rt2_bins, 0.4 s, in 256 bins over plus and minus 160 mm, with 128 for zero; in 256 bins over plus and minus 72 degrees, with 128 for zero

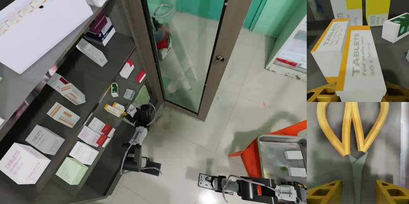R 52 -611 39, 6 -38 -92, -99 -15 0, 35. L 305 409 154, 26 93 -25, 96 -28 -7, 27. Camera -14 -2 1273, 34 20 -92, 23 -97 -13

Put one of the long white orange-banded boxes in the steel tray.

0 169 181 159 126 124 170 1 139 66 140 115 132 97 255
